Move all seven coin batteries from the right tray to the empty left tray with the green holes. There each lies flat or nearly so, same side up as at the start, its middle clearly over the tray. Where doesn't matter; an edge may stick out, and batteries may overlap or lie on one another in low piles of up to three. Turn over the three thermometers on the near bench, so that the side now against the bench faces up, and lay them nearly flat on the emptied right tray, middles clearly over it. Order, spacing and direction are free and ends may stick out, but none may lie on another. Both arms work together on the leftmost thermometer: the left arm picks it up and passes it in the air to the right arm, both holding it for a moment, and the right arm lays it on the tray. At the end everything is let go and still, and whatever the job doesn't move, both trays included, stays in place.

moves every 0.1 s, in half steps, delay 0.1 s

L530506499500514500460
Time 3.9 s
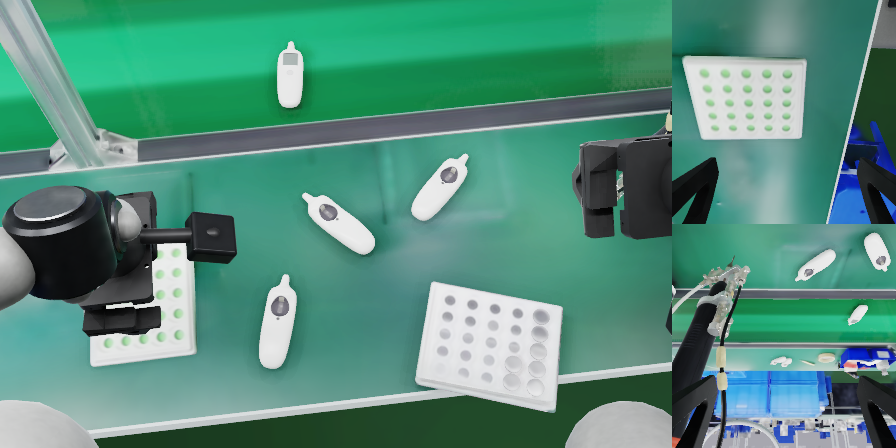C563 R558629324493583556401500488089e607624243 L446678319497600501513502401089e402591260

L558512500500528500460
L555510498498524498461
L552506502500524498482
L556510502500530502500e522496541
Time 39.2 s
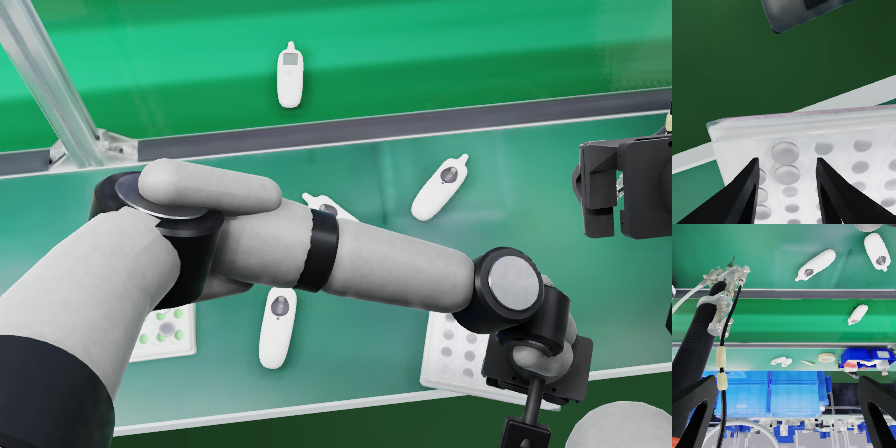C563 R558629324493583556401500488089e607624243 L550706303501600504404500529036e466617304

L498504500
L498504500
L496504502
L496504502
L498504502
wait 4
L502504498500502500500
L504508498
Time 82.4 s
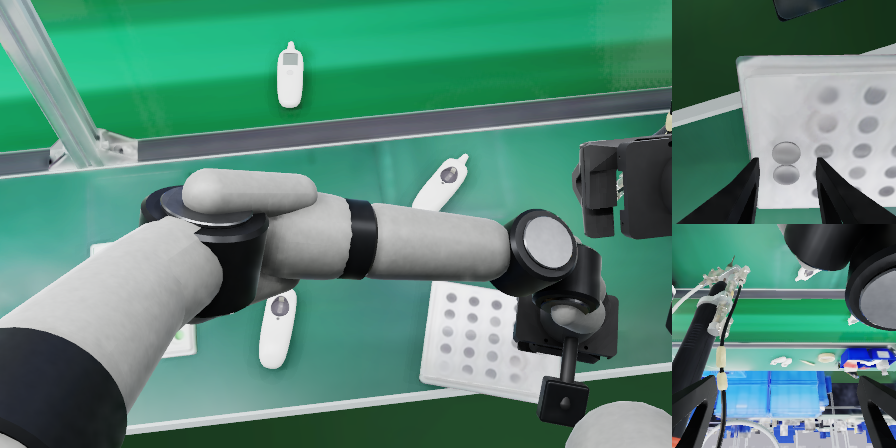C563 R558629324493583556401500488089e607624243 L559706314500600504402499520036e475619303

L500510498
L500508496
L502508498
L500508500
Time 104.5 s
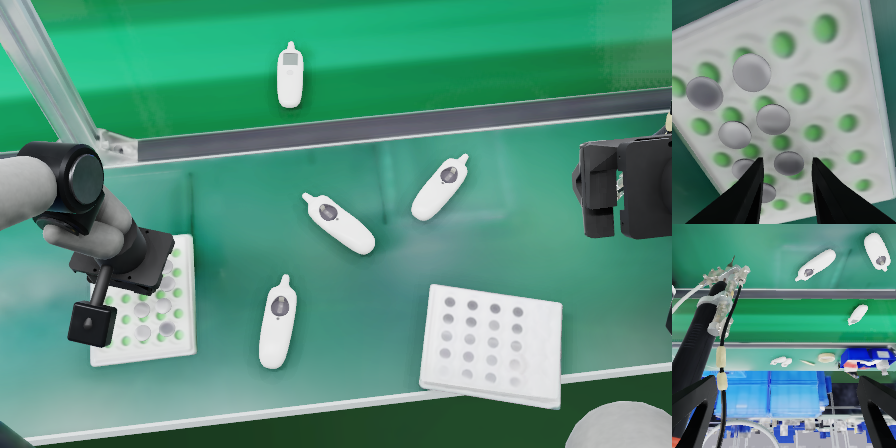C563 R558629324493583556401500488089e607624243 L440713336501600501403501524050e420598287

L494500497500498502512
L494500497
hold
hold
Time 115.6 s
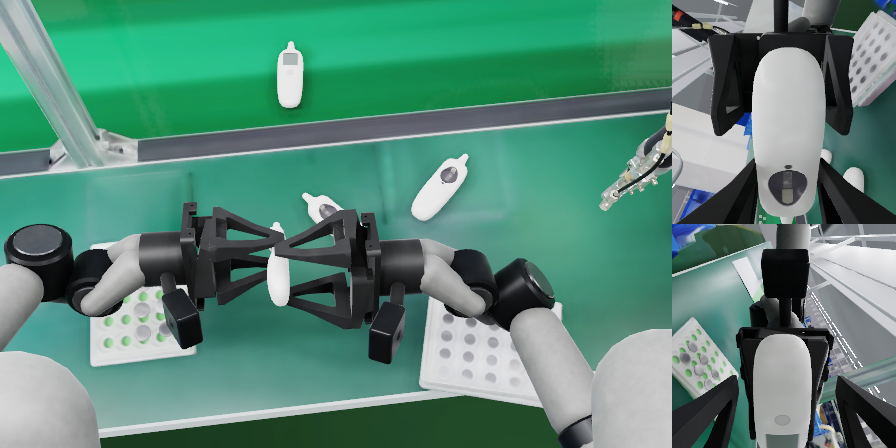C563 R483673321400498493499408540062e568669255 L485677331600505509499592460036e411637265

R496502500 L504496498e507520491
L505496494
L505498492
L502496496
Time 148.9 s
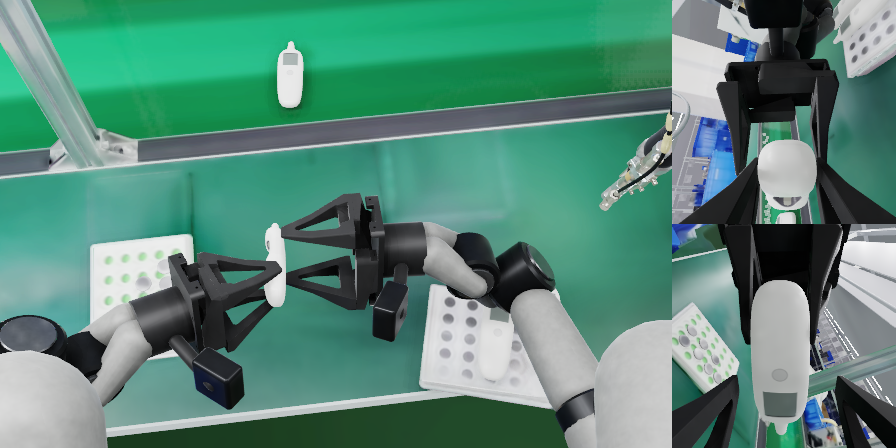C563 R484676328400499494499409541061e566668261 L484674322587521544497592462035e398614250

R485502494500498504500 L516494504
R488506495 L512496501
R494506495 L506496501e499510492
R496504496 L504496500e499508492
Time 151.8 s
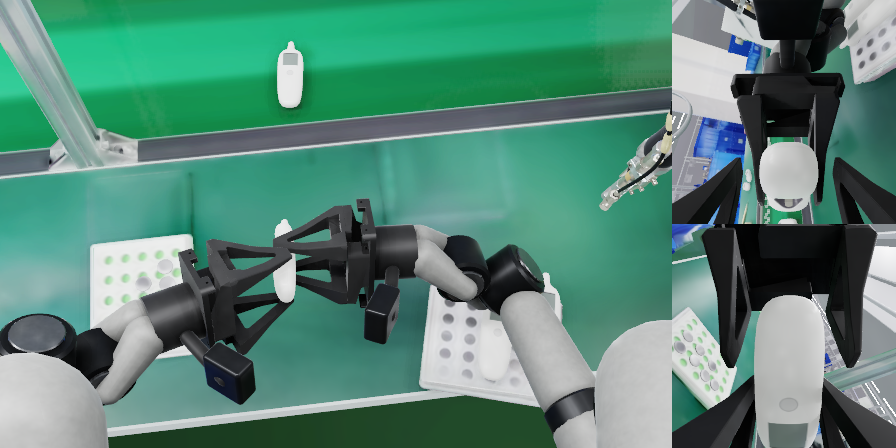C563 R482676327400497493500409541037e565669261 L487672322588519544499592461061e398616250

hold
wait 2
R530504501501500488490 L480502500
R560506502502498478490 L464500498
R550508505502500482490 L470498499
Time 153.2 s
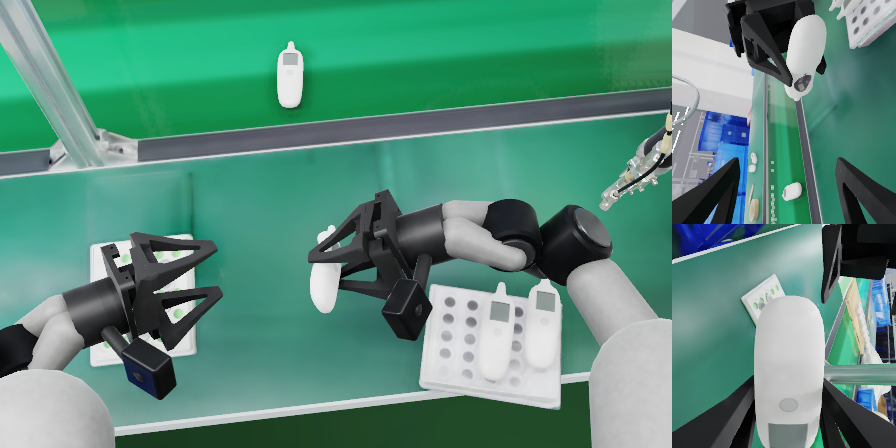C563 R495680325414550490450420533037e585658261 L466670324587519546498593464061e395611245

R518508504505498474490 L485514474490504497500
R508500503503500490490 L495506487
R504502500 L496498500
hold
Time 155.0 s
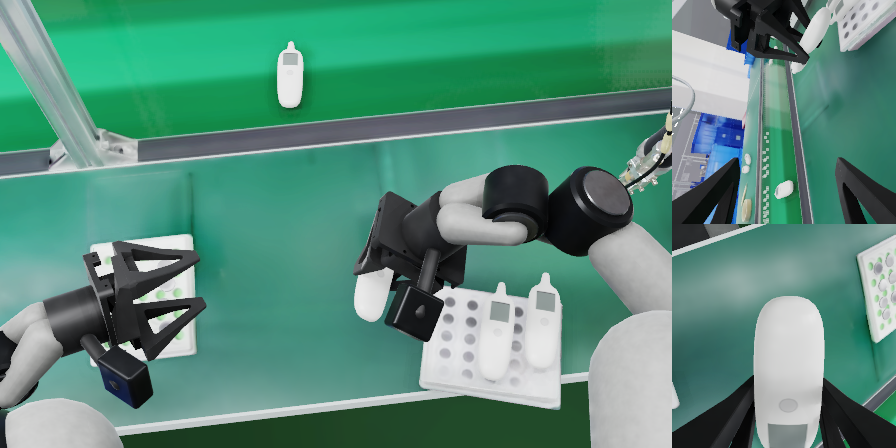C563 R510688326457590494412459524037e595646266 L464672321588520543499592460061e395611244

R547518493506498466490e532450518
R560526488505498470490e541438510
R561526490505496474490
R556528486504498478490
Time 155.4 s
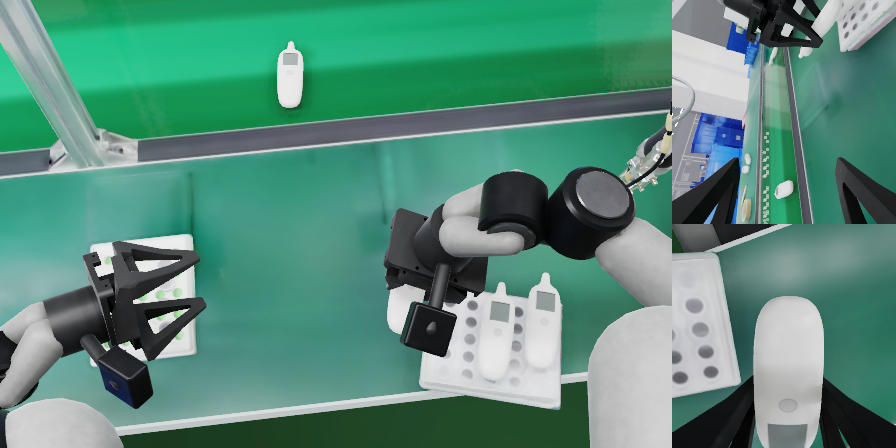C563 R521693324478598497405479522037e600639268 L464672321588520543499592460061e395611244

R554532480502498478490
R555536478502498478490e524454499
R538524486502498484490e519454506
R519524492501498490490
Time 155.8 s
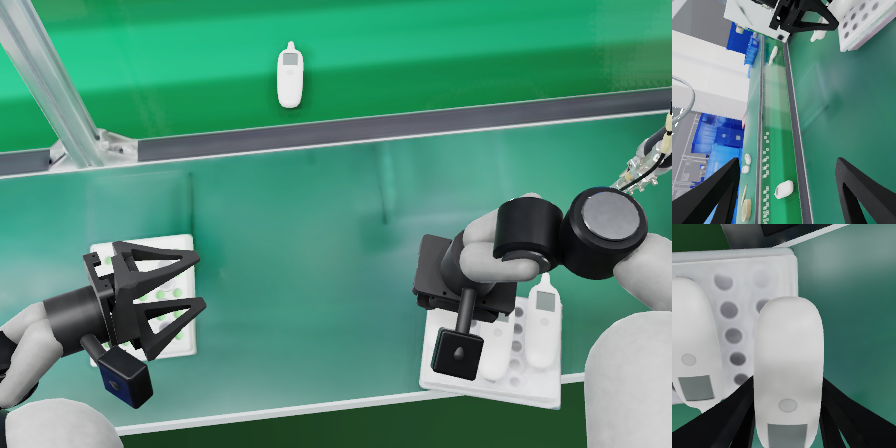C563 R532700319493600498402494520037e603634267 L464672321588520543499592460061e395611244

R506526505503500494490
R500530500500500496490
R498526498e493504505
R498522496498500498490e497496510
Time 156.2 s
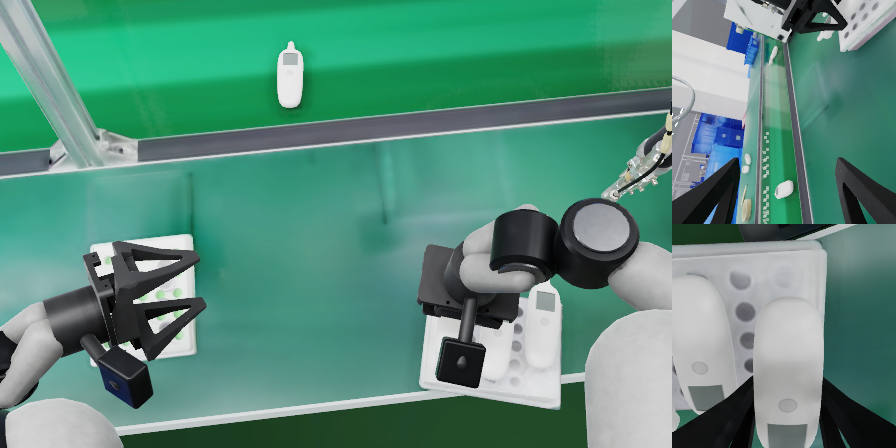C563 R532705319497600499402498519037e603633267 L464672321588520543499592460061e395611244

R500514502500500498490
R503508510504500496490
R498510504
R496512498e499492512
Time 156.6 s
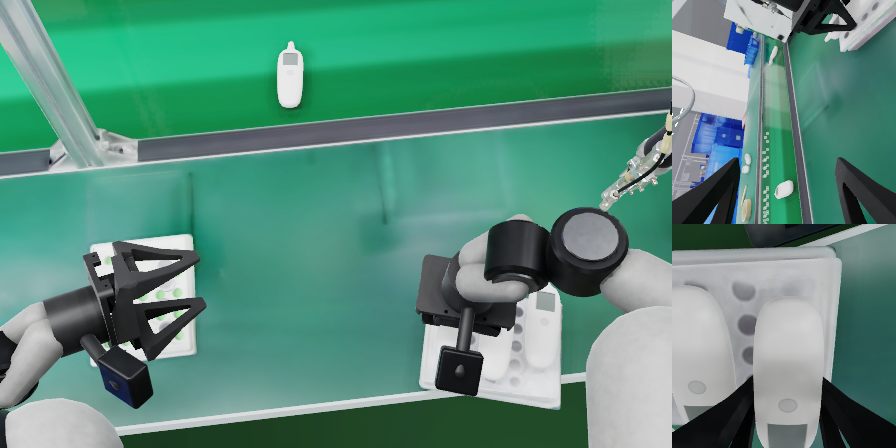C563 R533707320500600501402500519037e603633268 L464672321588520543499592460061e395611244

R498514498498500500490e499488514
R501510506
R503502512
R499502506
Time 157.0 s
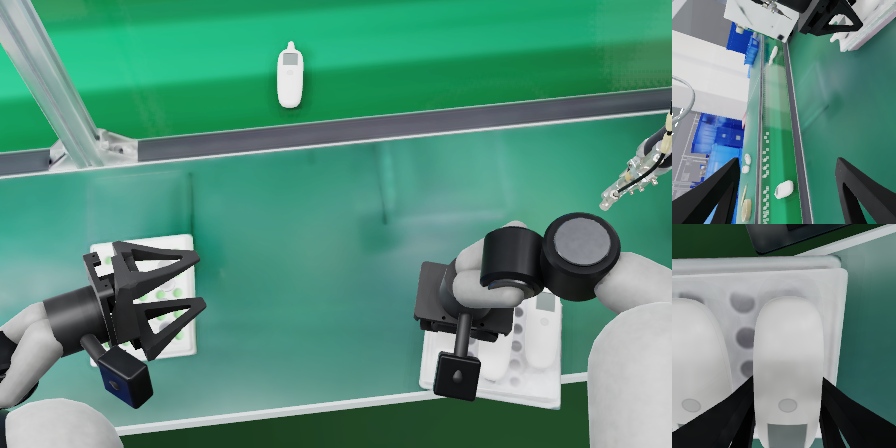C563 R533709319501600499402501519037e603632269 L464672321588520543499592460061e395611244

R500502504
R500502504
R498502504
R498502504
R498500504
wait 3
R500500500500500498514
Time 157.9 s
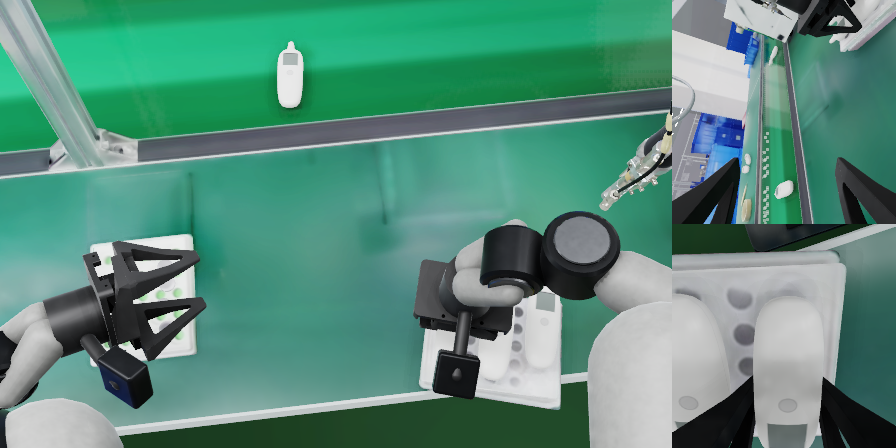C563 R533709320500600500402500519037e602632269 L464672321588520543499592460061e395611244

R500500500500500498511
R500500500500500500508
hold
R502502496
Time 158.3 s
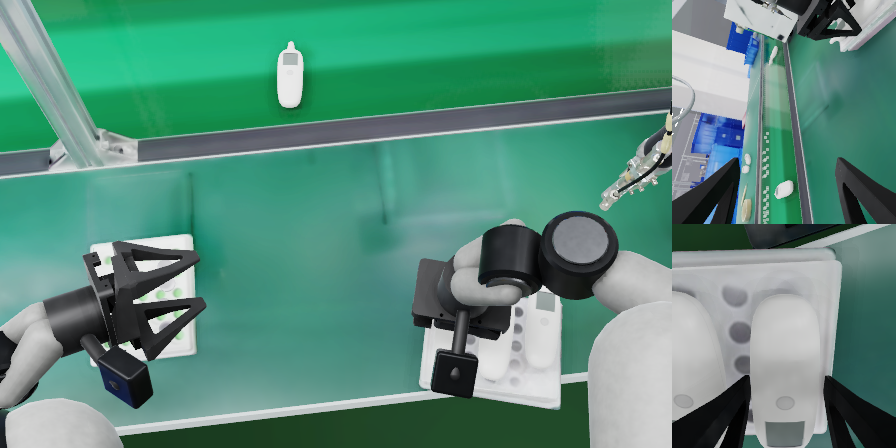C563 R533709320500600500402500519046e603631269 L464672321588520543499592460061e395611244

hold
R500476498
R500450500
R500434502
R503432508
R506460503e510452515
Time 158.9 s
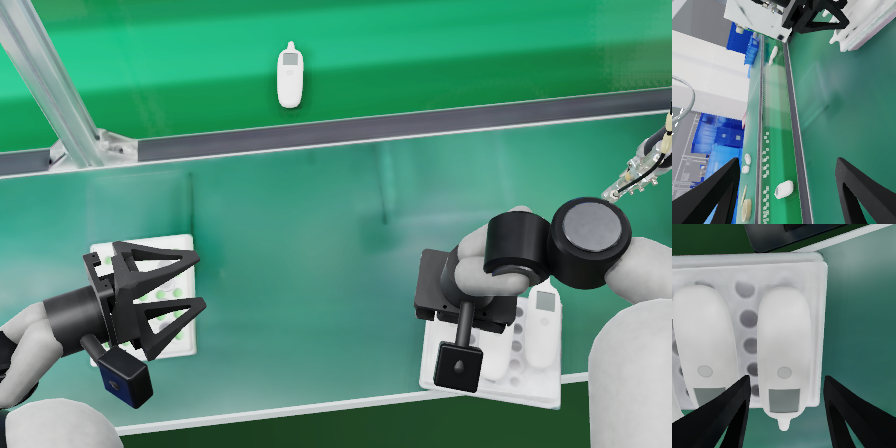C563 R533699319500600499402500519046e605626271 L464672321588520543499592460061e395611244

R504486502e505472511
hold
hold
hold
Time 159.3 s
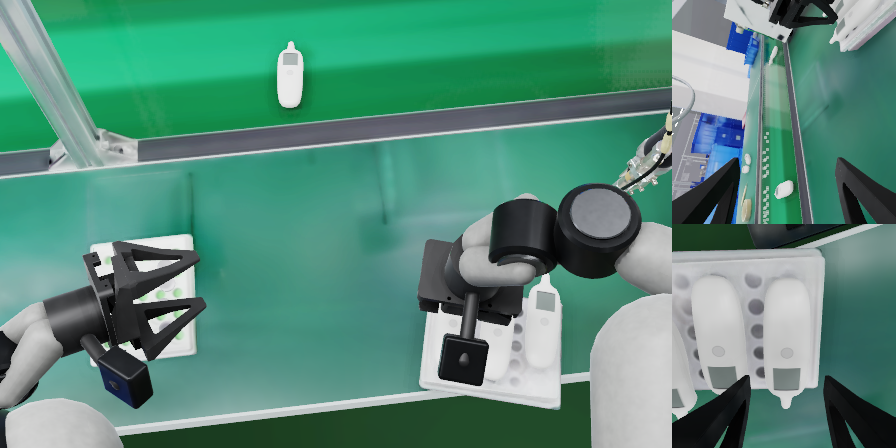C563 R533697320500600500402501519046e606622272 L464672321588520543499592460061e395611244

hold
hold
hold
hold
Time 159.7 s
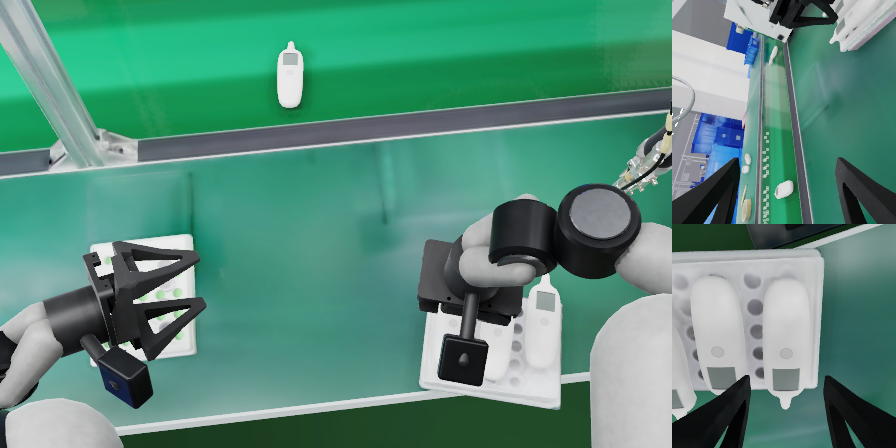C563 R533697320500600500402500519046e606622272 L464672321588520543499592460061e395611244

hold
hold
hold
hold
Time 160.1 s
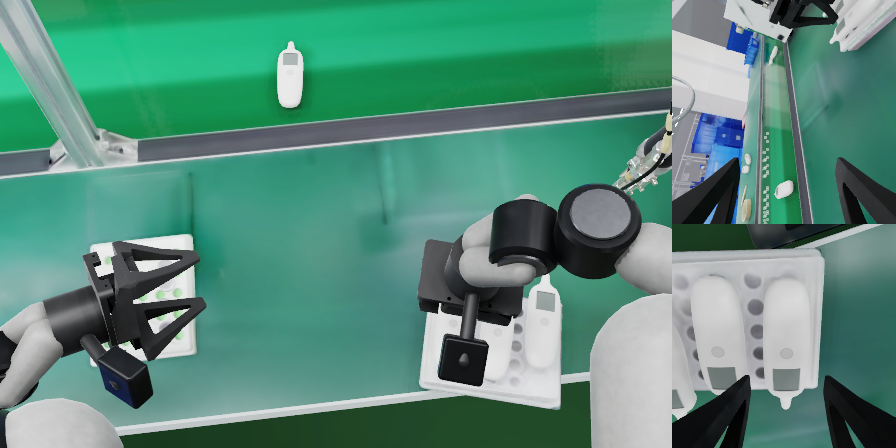C563 R533697320500600500402500519046e606622272 L464672321588520543499592460061e395611244

hold
hold
hold
hold
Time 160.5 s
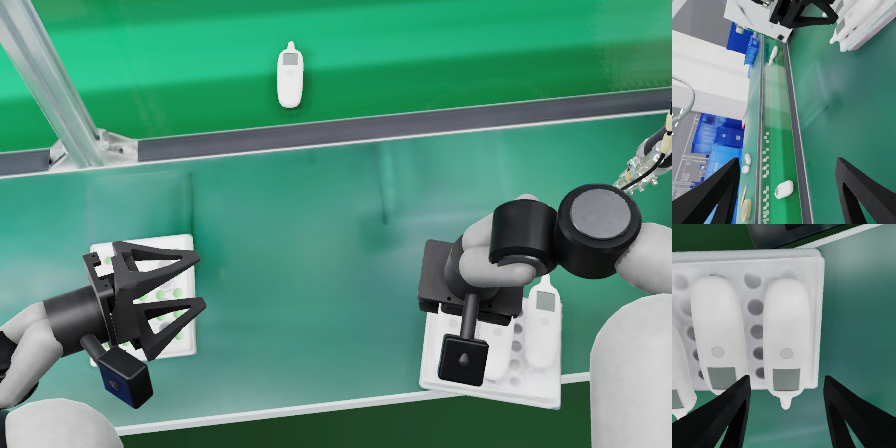C563 R533697320500600500402500519046e606622272 L464672321588520543499592460061e395611244

done
